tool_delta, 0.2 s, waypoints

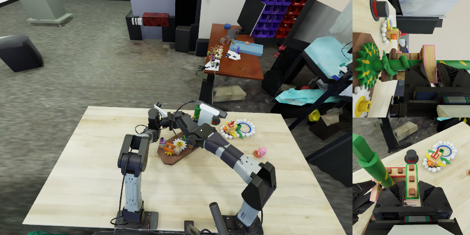R 174 639 471, 46 51 73, 85 0 -53, 31. L 81 669 535, 98 0 21, 0 -100 0, 31. Camera 865, 2 78 63, 100 -2 0

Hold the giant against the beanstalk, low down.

R500500500500500500469 L497500503500498500469
